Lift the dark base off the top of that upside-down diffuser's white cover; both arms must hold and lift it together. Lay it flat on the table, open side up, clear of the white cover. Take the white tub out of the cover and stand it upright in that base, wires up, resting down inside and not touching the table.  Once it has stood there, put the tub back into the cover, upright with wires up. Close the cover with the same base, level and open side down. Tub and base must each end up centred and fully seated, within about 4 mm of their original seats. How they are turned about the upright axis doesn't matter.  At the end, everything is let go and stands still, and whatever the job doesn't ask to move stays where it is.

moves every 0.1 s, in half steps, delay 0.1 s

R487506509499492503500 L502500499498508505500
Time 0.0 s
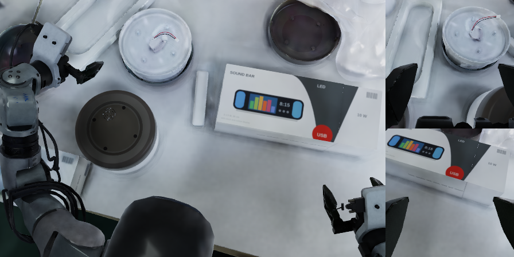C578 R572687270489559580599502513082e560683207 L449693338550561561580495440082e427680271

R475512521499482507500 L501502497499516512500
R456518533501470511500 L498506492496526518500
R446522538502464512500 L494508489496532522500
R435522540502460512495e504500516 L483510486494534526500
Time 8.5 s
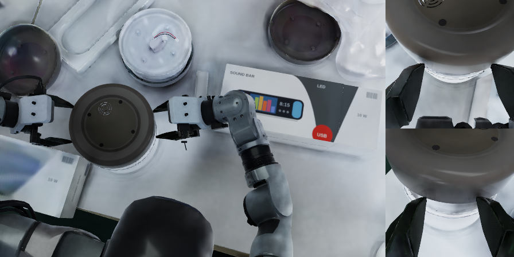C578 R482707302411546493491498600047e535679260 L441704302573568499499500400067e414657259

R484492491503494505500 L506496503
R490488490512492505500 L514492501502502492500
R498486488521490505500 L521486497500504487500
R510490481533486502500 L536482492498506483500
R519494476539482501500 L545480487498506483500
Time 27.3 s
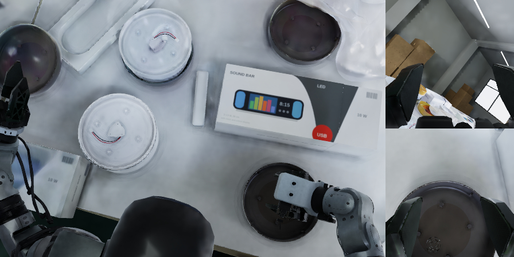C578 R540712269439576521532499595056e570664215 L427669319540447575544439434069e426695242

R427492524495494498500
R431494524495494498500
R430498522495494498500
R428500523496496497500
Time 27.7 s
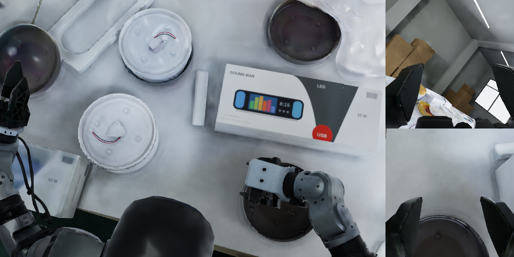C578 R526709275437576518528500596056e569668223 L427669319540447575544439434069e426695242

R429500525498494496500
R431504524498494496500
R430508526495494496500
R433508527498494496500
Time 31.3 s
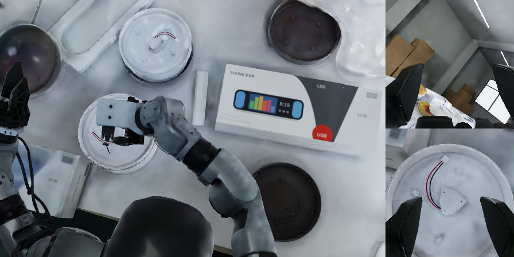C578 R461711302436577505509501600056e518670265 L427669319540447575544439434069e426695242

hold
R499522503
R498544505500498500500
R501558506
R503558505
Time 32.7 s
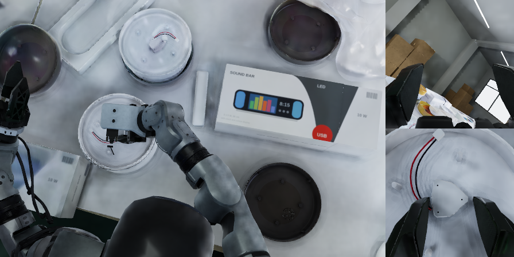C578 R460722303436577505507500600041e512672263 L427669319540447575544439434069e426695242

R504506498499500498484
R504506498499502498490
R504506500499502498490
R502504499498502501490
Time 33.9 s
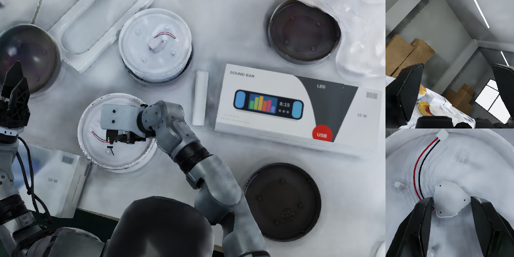C578 R460722303436577504507501600035e513672263 L427669319540447575544439434069e426695242

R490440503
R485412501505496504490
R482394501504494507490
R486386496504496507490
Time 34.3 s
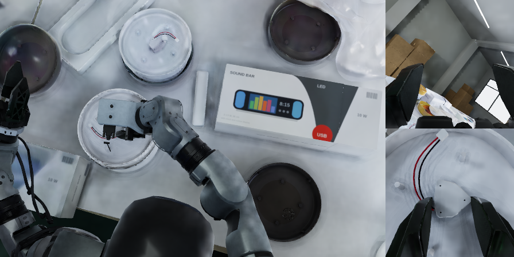C578 R461714304439579505509500600031e515670265 L427669319540447575544439434069e426695242

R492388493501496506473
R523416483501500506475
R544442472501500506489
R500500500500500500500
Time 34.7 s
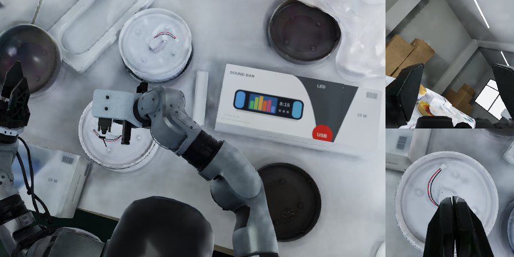C578 R464700303438579506510501599000e520664267 L427669319540447575544439434069e426695242

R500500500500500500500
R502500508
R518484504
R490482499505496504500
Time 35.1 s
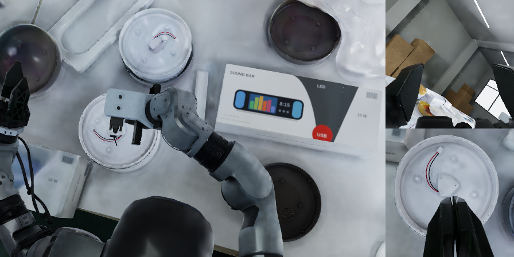C578 R468702303440580506513502599000e524665267 L427669319540447575544439434069e426695242

R491484500505496504500
R492484502505498504500
R492484502503498505500
R495486503
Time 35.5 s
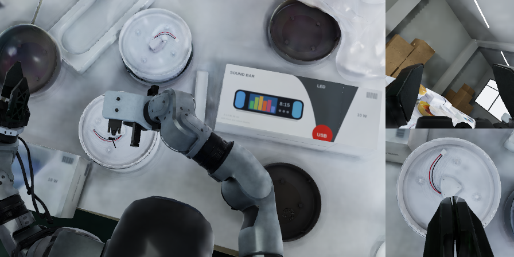C578 R467701303440580506512502599000e524665267 L427669319540447575544439434069e426695242

R497488504
R498492501
R498496501
hold
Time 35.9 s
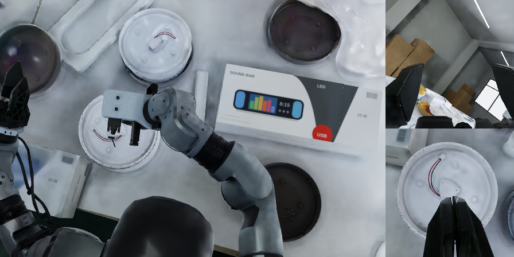C578 R467700303438579507512501599000e524665267 L427669319540447575544439434069e426695242

hold
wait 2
R497510499502498499514
R494518501503498501510
R491530500503498501521
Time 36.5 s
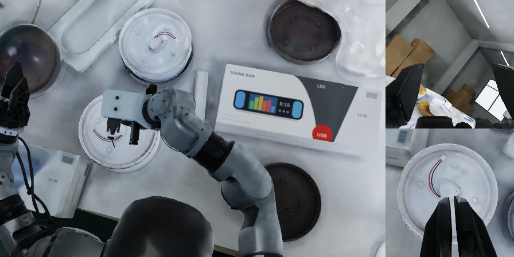C578 R466700303438578506511501599007e523666267 L427669319540447575544439434069e426695242

R492540502503498501514
R490544503504498500523
R490544503504498500516
R488546504504498500520
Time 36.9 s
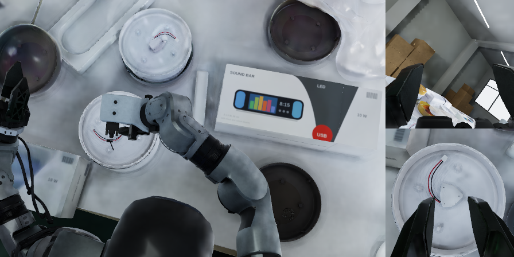C578 R464706303436577506510500599034e522669266 L427669319540447575544439434069e426695242

R488546504504498500513
R495534503504498498507
R495530503
R494530501
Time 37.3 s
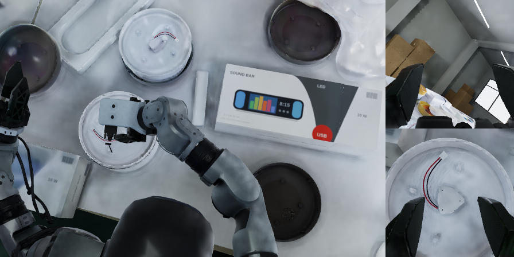C578 R462711303436576507509499600050e519671265 L427669319540447575544439434069e426695242

R490532499
R496526500
R500524500
R502524499
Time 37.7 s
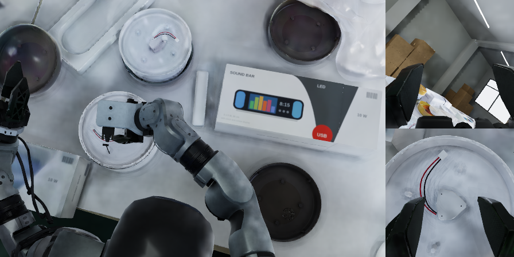C578 R460715304436576507509498600050e517672265 L427669319540447575544439434069e426695242

R501524497
R503520496
R503520496
R502520495
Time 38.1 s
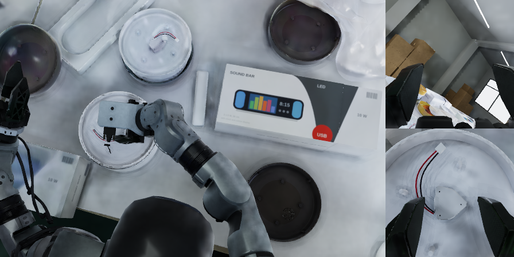C578 R460717304436576508510498600050e516672264 L427669319540447575544439434069e426695242

R504518498
R501512497
R500510496
R500508496
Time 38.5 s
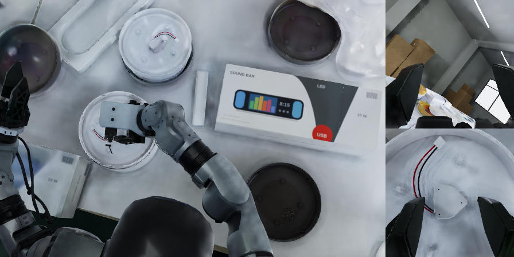C578 R460719304436576508510498599050e516673264 L427669319540447575544439434069e426695242

R500506496
R500506496
R500506496
R501504497
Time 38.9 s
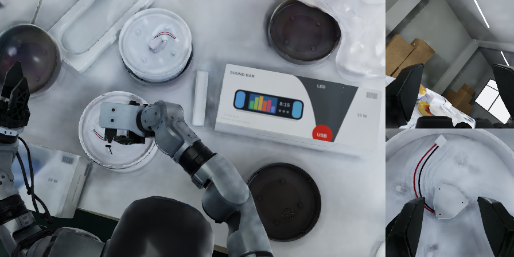C578 R460720304436577508509498600050e515673264 L427669319540447575544439434069e426695242

hold
hold
hold
hold
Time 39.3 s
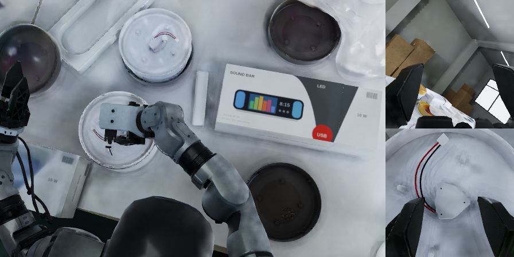C578 R460720303437577507509498600050e515673264 L427669319540447575544439434069e426695242

R496486500
R489474501
R491476500499500498491
R495486503500500500491
R497494499498500501495
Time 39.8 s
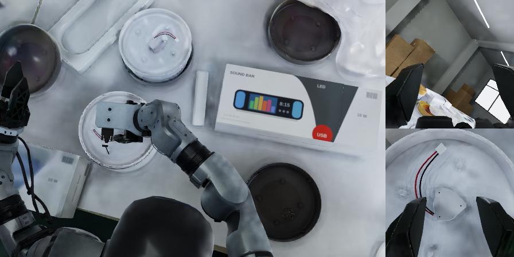C578 R459717304438578508509497600045e515672264 L427669319540447575544439434069e426695242

R498494501
R498494501
R498496501
R498500501
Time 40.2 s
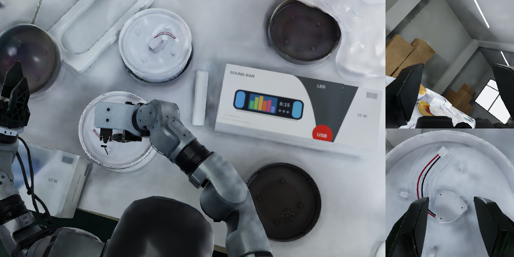C578 R459717304438578508509497600042e515672264 L427669319540447575544439434069e426695242

R500502500
R500506500
R497510499
R501516502
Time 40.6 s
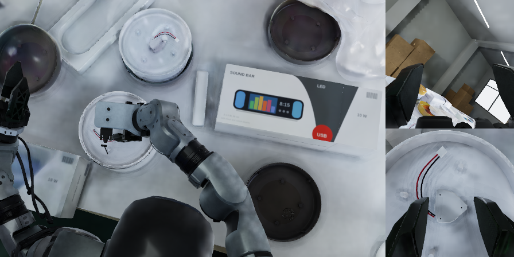C578 R459717304437578508509497600042e514672264 L427669319540447575544439434069e426695242

R504518500
R504514500
R504508498
R503506501
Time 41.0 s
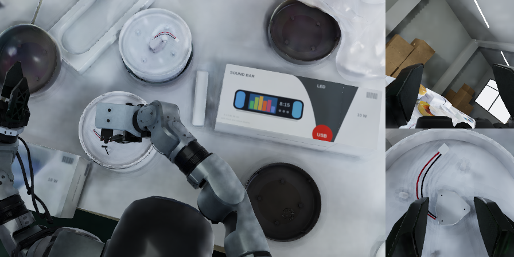C578 R459719303437577507509498600042e514672264 L427669319540447575544439434069e426695242

R502504499
R503504501
hold
hold
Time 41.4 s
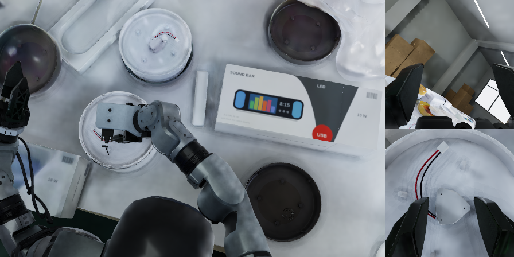C578 R459719303437577507509498600042e513672264 L427669319540447575544439434069e426695242

R504506500498500496500
R510508501497502495500
R512512501497502495500
R507510501
R505512502
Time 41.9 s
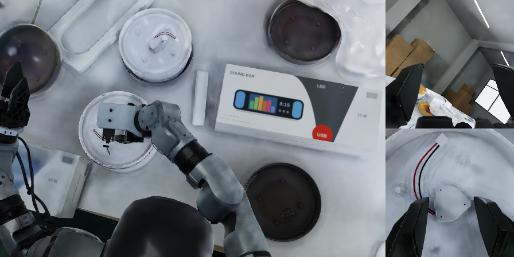C578 R460721304438578507510499600042e513672264 L427669319540447575544439434069e426695242

R504512500
R506510499
R508510498496504497500
R505510497496504497500
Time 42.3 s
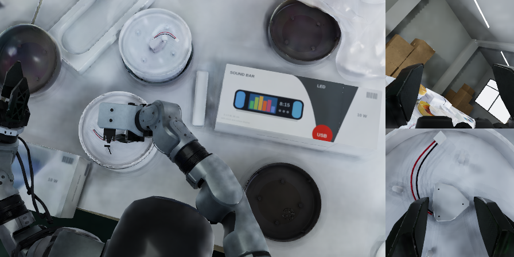C578 R460721304438578507509498600042e513672264 L427669319540447575544439434069e426695242

R505510497
R507510496
R508510498
R504508495
R505508497
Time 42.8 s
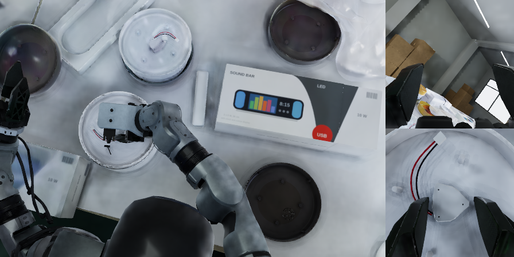C578 R460721304437578507509498600042e513672263 L427669319540447575544439434069e426695242

R505508497
R505508497
R506508499
R505508497
R506508499
R504506498
R506508499
R504506498
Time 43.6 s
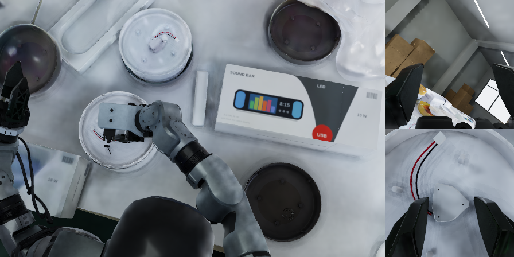C578 R460721304437578507509498600042e513672263 L427669319540447575544439434069e426695242

R504506498
R504506498
R507506496
R509506495
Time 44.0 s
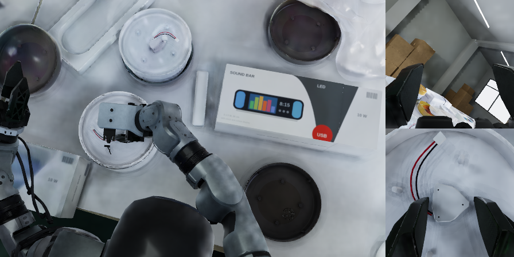C578 R460721304437578507509498600042e513672263 L427669319540447575544439434069e426695242

R509506495498502496482
R509506495498500496482
R507506496498500496489
R506506499498502496490
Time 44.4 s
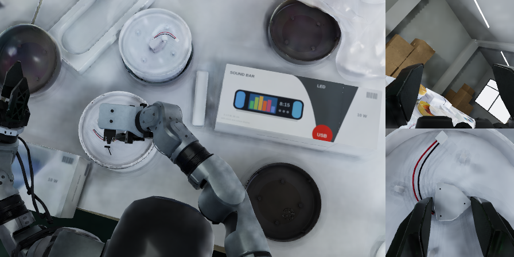C578 R460721304437578508509498600035e514673263 L427669319540447575544439434069e426695242

R506506499498502496490
R506506499
R506506499
R506506499
